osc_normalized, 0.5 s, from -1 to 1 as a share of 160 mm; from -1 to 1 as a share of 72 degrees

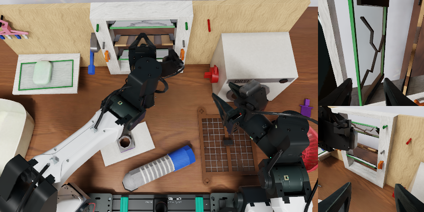R 263 -154 302, 82 54 -20, 55 -84 0, 48. L 413 48 289, 98 1 -21, -21 -1 -98, 36. Camera 13 8 914, 33 0 -94, 0 -100 0

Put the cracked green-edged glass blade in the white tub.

[0.000, 0.000, 0.000, 0.000, 0.000, 0.000, -0.04, 0.130, 0.004, -0.052, 0.000, 0.017, 0.004, 0.22]
